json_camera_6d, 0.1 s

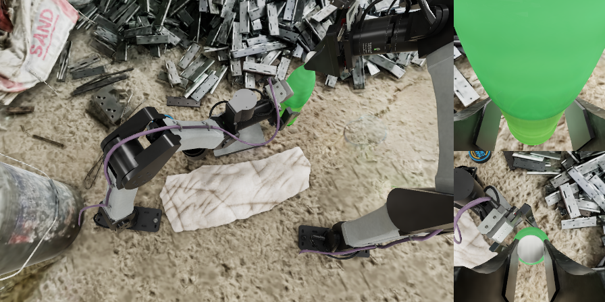R 185 -201 478, -74 -19 64, 44 -86 26, 29. L 192 -144 666, 91 -39 16, 42 87 -27, 72. Camera 718, -3 -28 -96
{"right": {"position": [0.185, -0.201, 0.478], "rotation": [-0.505, -0.474, -0.721, 0.441, -0.860, 0.257], "gripper": 0.029}, "left": {"position": [0.192, -0.144, 0.666], "rotation": [0.036, -0.312, -0.949, 0.419, 0.867, -0.269], "gripper": 0.072}}

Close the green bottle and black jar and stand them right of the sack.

{"right": {"position": [0.179, -0.202, 0.481], "rotation": [-0.488, -0.448, -0.749, 0.396, -0.878, 0.267], "gripper": 0.015}, "left": {"position": [0.192, -0.144, 0.667], "rotation": [0.035, -0.313, -0.949, 0.419, 0.867, -0.270], "gripper": 0.058}}
